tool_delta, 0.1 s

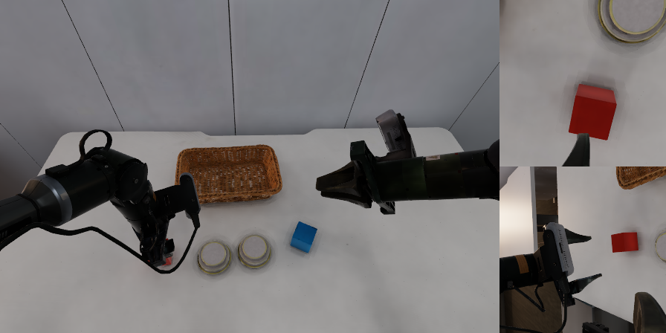R 123 357 258, -80 54 28, 55 83 -3, 14. L -173 513 250, 2 100 8, 34 6 -94, 75. Camera 688, 0 77 64, 100 0 0

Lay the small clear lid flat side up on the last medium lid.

R500500500500500500501 L493503494500500500501
